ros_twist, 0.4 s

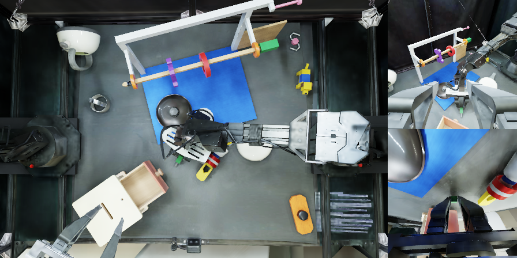R -35 39 22, -30 15 -94, -50 -86 2, 14. L -128 149 394, 81 -47 -34, -50 -87 1, 40. Camera 3 -10 870, 6 1 -100, 0 -100 -1

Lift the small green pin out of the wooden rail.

right_twist: {linear: {x: -0.001, y: 0.000, z: -0.009}, angular: {x: 0.00, y: -0.01, z: -0.01}}
right_gripper: {position: 0.034}
left_twist: {linear: {x: 0.000, y: 0.000, z: 0.000}, angular: {x: 0.00, y: 0.00, z: 0.00}}
left_gripper: {position: 0.040}
